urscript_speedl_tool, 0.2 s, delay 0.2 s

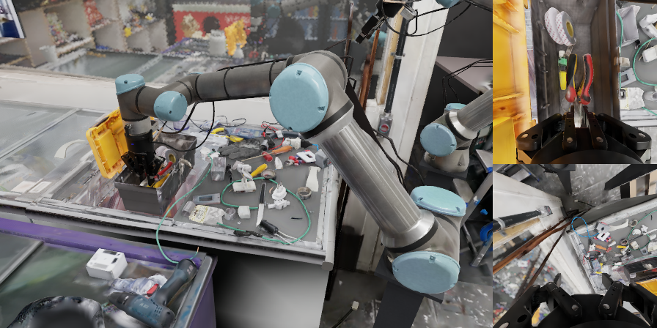R 412 290 1292, -42 87 27, -56 -1 -83, 88. L -304 615 881, 0 100 -1, 97 0 -26, 22. Camera 708, 0 53 85, 100 0 0

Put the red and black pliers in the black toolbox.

speedl(in_tool([0.000, 0.000, 0.000, 0.00, 0.00, 0.00]), a=5) # right
rq_move(0) # right
speedl(in_tool([0.000, 0.000, 0.020, 0.00, 0.00, 0.00]), a=5) # left
rq_move(254) # left
